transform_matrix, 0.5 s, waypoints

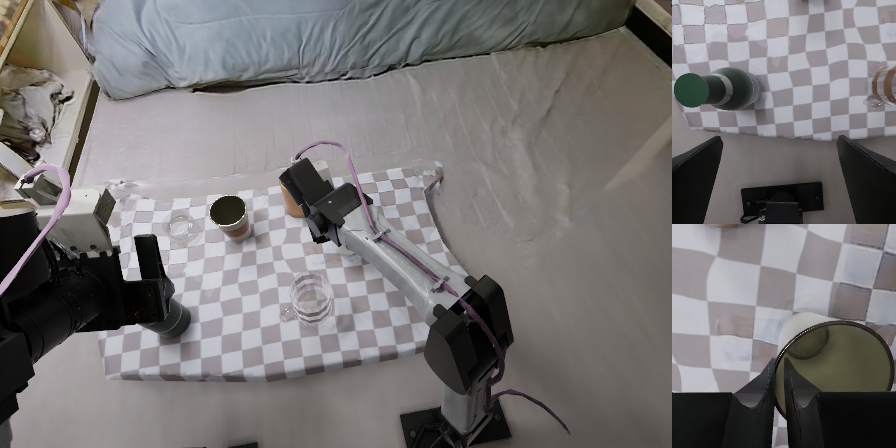R 411 -60 93, 53 -4 -85, 13 -98 13, 5. L 247 226 315, 67 -6 -74, -9 -100 0, 87. Camera 57 -17 755, 48 -8 -87, -16 -99 0
right matrix: 0.836 0.134 0.532 0.411 0.183 -0.982 -0.039 -0.060 0.518 0.130 -0.846 0.093; gripper: 0.005
left matrix: 0.741 -0.088 0.666 0.247 -0.066 -0.996 -0.059 0.226 0.669 0.000 -0.743 0.315; gripper: 0.087

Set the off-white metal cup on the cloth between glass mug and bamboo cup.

right matrix: 0.835 0.142 0.531 0.409 0.181 -0.983 -0.022 -0.054 0.519 0.114 -0.847 0.088; gripper: 0.000
left matrix: 0.739 -0.094 0.668 0.247 -0.068 -0.996 -0.064 0.226 0.671 0.002 -0.742 0.315
